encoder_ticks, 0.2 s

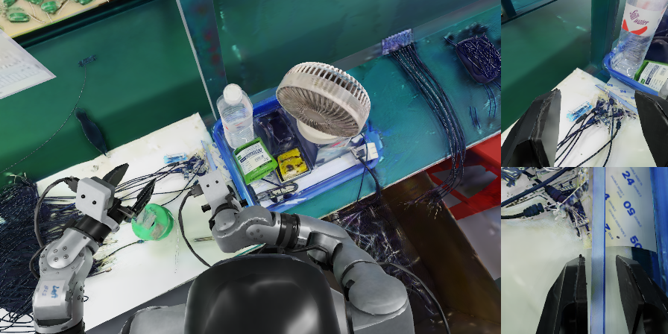R joints -41 0 60 -1 77 36 -81, 234 72 17, 60 14 -78, 33 -94 9, 22. L joints 27 54 46 -41 -59 38 -28, 243 210 184, 80 -48 -35, -52 -86 0, 55. Camera 109 14 720, 24 -2 -97, -8 -100 0
1581,2051,2735,2036,2924,2456,1131,22,2358,2668,2576,1586,1378,2484,1729,55

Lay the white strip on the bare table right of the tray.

1593,2055,2739,2060,2899,2448,1158,21,2358,2668,2576,1586,1378,2484,1729,56
